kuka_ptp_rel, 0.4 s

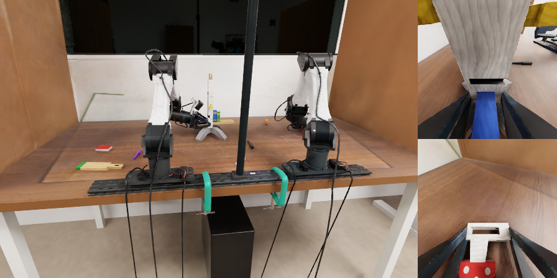R joints -15 126 59 27 41 28, 436 -482 19, 39 -78 -50, -89 -46 2, 66. L joints -5 136 88 -28 74 76, 435 56 68, 0 -96 -27, -100 0 0, 44. Camera -597 174 378, 93 -11 -36, -12 -99 0

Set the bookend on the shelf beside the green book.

R: PTP_REL {A1 2.66, A2 -8.51, A3 8.94, A4 -30.77, A5 -4.24, A6 12.90}
R: GRIP(55.2)
L: GRIP(31.8)
